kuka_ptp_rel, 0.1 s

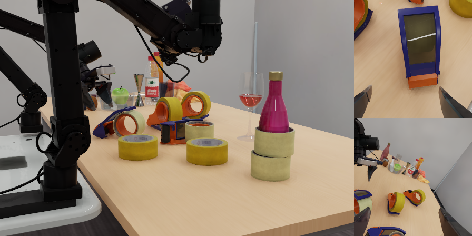R joints 4 84 54 34 -78 -28, 339 -110 296, 14 99 1, 87 -12 48, 87. L joints -2 50 31 -41 29 43, 209 214 94, 39 -50 -78, -78 -63 1, 85. Camera -103 -1048 288, 41 89 -18, 91 -42 0

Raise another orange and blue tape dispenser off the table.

R: GRIP(87.6)
L: PTP_REL {A1 -1.58, A2 -2.05, A3 -1.20, A4 -0.11, A5 -1.48, A6 -2.23}
L: GRIP(85.8)
